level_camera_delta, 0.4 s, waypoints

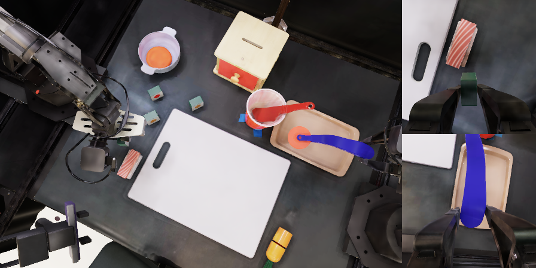R 349 551 93, -47 85 22, 25 -11 96, 32. L -198 645 145, -2 99 -17, -100 -1 9, 20. Camera 717, 0 97 23, 100 0 0

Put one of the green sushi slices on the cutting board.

R526587531490521508485 L502496501499499499491
